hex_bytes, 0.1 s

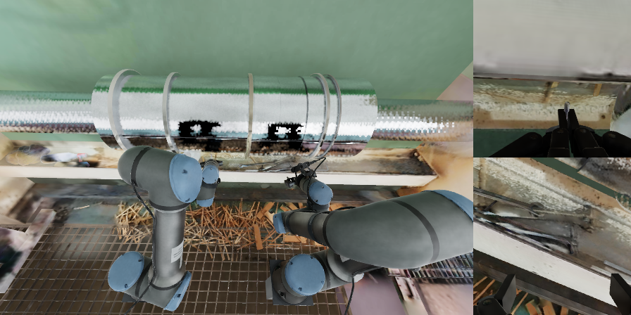R 326 811 558, 1 67 74, 91 -31 27, 87. L -135 873 693, -10 65 76, -99 0 -12, 3. Camera 942, 1 77 64, 100 -2 0

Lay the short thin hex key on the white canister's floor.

8008008008008008000187DE8547E78137D6816FFD
